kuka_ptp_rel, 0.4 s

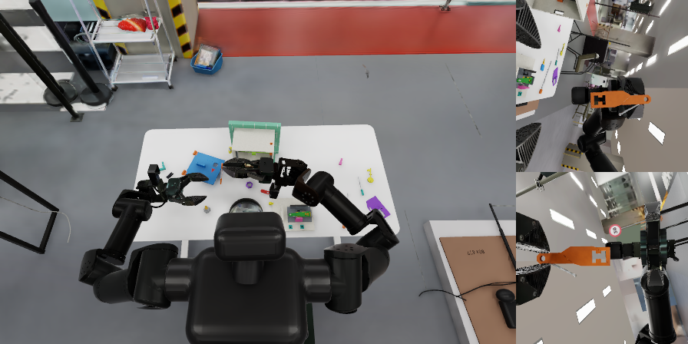R joints -32 -38 40 -113 114 -20 -37, 396 95 364, 3 99 13, -96 -1 27, 13. L joints -5 49 -12 -92 54 6 -79, 381 166 227, 4 -100 6, -97 -2 25, 85. Camera -122 -30 1256, 49 1 -87, 1 -100 -1

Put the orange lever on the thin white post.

R: PTP_REL {A1 -3.56, A2 -1.13, A3 -2.52, A4 -4.63, A5 -6.36, A6 -5.14, A7 5.04}
R: GRIP(0.0)
L: PTP_REL {A1 -0.13, A2 -0.92, A3 -1.33, A4 -1.15, A5 -2.60, A6 -0.77, A7 2.08}
L: GRIP(88.0)
